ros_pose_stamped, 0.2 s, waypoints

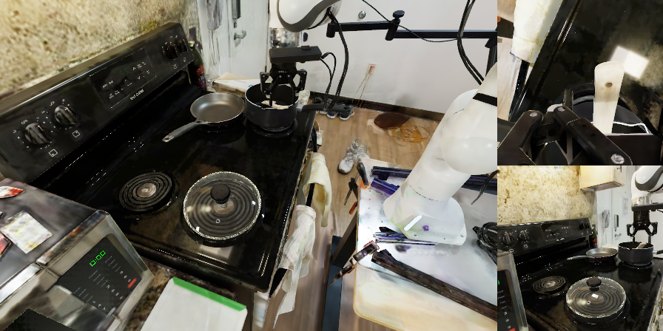R 460 -113 205, -9 13 -99, 90 44 -2, 70. Camera 332 580 608, 24 -67 -70, -94 -33 0
pose: {position: {x: 0.4598, y: -0.1133, z: 0.2045}, orientation: {x: -0.526, y: -0.847, z: -0.032, w: 0.073}}
gripper: {position: 0.0695}

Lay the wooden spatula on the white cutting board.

pose: {position: {x: 0.4587, y: -0.1134, z: 0.1903}, orientation: {x: -0.519, y: -0.852, z: -0.036, w: 0.060}}
gripper: {position: 0.0698}
